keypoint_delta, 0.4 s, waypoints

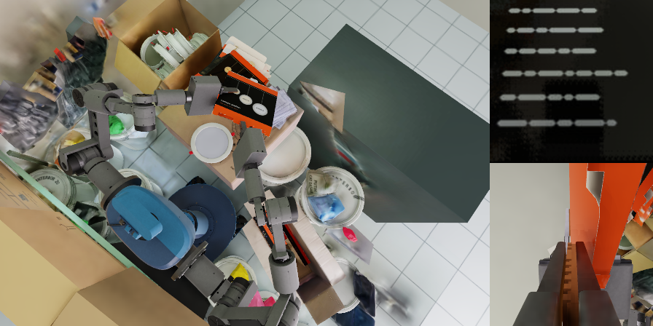R -1 769 293, -15 32 93, -35 87 -36, 0. L -40 829 425, 86 44 26, 34 -87 36, 41. Camera 1113, 1 98 22, 100 -1 0

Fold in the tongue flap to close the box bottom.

R493524509501499500501499500 L500500500496511495505489505
